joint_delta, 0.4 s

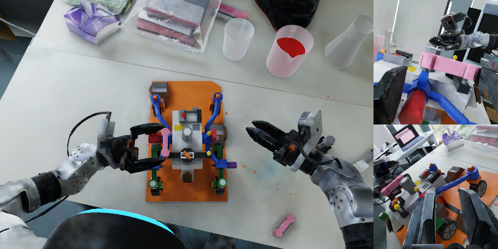R joints -20 -73 21 0 85 17 52, 306 -146 162, 49 86 -13, 75 -49 -45, 20. L joints -31 56 -67 4 -84 -40 -53, 253 39 135, 27 -92 28, -95 -20 26, 73. Camera 83 -44 682, 37 6 -93, 16 -99 0

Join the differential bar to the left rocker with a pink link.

R639468470503446379572555 L526531509514462500441501
